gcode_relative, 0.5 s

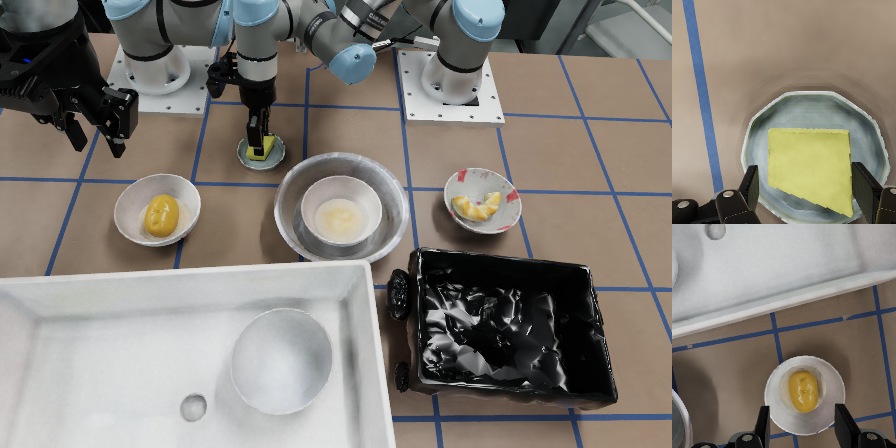R 502 -256 351, 7 -5 -100, -16 -99 4, 47. L 227 -98 39, 19 -2 -98, -98 8 -19, 65. Camera 870 18 798, -50 6 -86, 1 100 6

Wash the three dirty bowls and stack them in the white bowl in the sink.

T1 G91 G1 X0.0 Y0.0 Z0.0 A0.0 B0.0 C0.0 S22.7
T2 G91 G1 X-0.2 Y-0.4 Z-9.6 A0.0 B0.0 C0.0 S64.2
